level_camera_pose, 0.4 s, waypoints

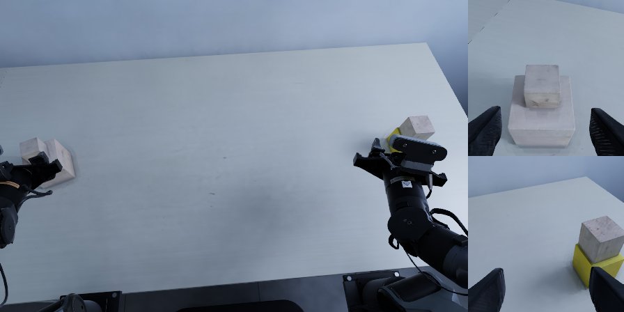R 336 531 295, 27 39 88, 96 -1 -29, 67. L -437 541 262, -34 55 76, 91 0 40, 70. Camera 694, 0 89 46, 100 0 0
R584633324527539588596499471067 L391635316466555576591500540070

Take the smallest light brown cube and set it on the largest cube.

R584633324527539588596499471068 L390635315465555576591500541070
